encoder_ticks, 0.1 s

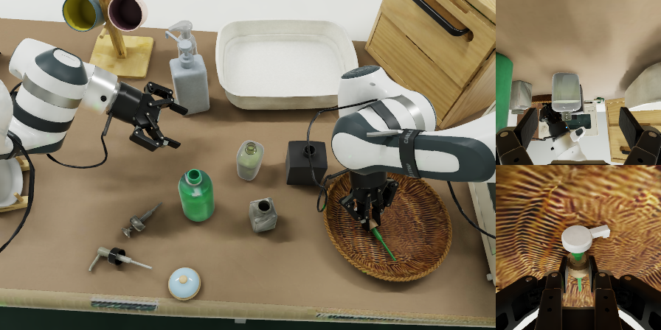R joints 129 -20 -109 -128 -20 100 7, 366 -284 27, -46 -25 -85, 46 -89 1, 26. L joints -16 11 7 -123 -68 114 -49, 535 139 100, -3 -83 -55, 100 -7 5, 87. Camera -3 1 851, 52 -1 -86, 4 -100 4
3510,1820,811,588,1817,3187,2132,26,1862,2176,2133,654,1279,3341,1489,87

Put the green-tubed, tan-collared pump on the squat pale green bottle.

3511,1812,810,583,1815,3203,2135,0,1847,2221,2115,693,1294,3320,1497,87
